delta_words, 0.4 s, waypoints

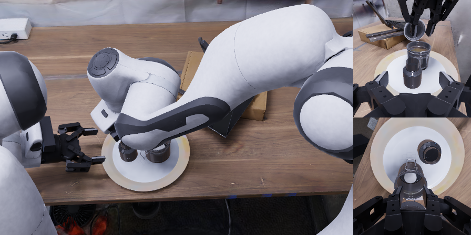R -80 829 552, 18 97 17, -61 -2 80, 34. L -213 867 529, 87 37 31, 34 0 -94, 85. Camera 970, 0 81 58, 100 0 0

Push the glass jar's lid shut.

R right 11 up 16 near 2 tipnear 1 ccw 1 tipright 1 open 1 L down 2 away 2 tipaway 0
